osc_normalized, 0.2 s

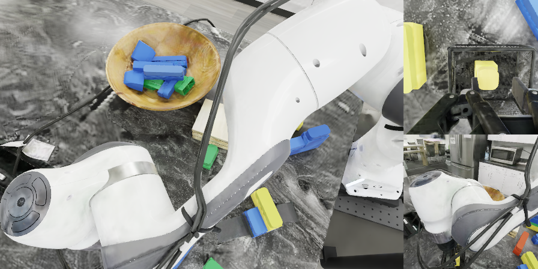R 556 408 72, -9 -7 -99, -57 82 0, 46. Camera 385 428 697, 13 -43 -89, -95 -31 1

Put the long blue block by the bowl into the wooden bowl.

[-0.152, -0.020, 0.004, 0.090, -0.099, 0.215, -0.14]
